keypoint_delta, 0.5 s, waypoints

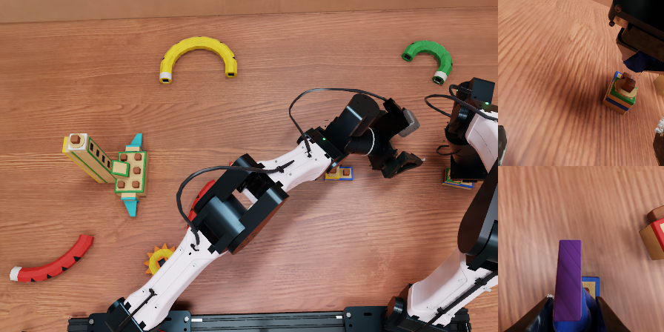R 463 846 291, 50 86 -10, -21 1 -98, 27. L 330 840 346, 93 35 4, 16 -30 -94, 91. Camera 908, -1 94 34, 100 1 0

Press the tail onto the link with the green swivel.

R501505496497500472507500525 L497503500501499497498503505
